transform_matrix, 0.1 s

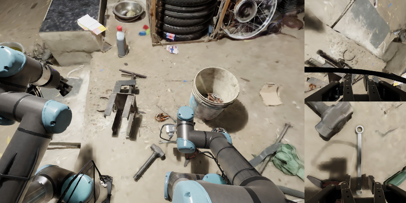R 281 -197 42, 0 -9 -100, 100 2 0, 45. L 377 342 437, 49 -1 -87, 70 60 39, 30. Camera -88 -15 989, 56 -1 -83, -1 -100 1
right matrix: -0.017 1.000 -0.003 0.281 0.996 0.017 -0.089 -0.197 -0.089 -0.005 -0.996 0.042; gripper: 0.045
left matrix: -0.522 0.696 0.493 0.377 0.796 0.605 -0.009 0.342 -0.305 0.388 -0.870 0.437; gripper: 0.030

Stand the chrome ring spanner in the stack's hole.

right matrix: -0.017 1.000 -0.003 0.282 0.996 0.017 -0.089 -0.198 -0.089 -0.005 -0.996 0.032; gripper: 0.056
left matrix: -0.523 0.695 0.493 0.377 0.796 0.605 -0.010 0.342 -0.305 0.388 -0.870 0.437; gripper: 0.029
